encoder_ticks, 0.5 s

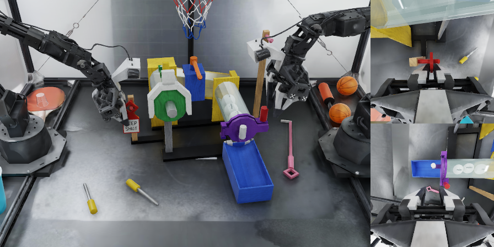R joints 5 -29 38 4 64 -5, -40 -198 199, -10 28 -95, 98 17 -6, 38. L joints 7 -22 53 2 35 -2, 39 183 104, 7 -39 -92, -99 -15 -1, 6. Camera -830 7 729, 81 1 -59, 1 -100 0
2108,1717,2475,2091,2778,1994,38,2125,1801,2656,2071,2447,2021,6

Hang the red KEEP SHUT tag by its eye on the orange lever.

1986,1632,2529,2120,2739,1874,38,2121,1799,2650,2072,2443,2018,0
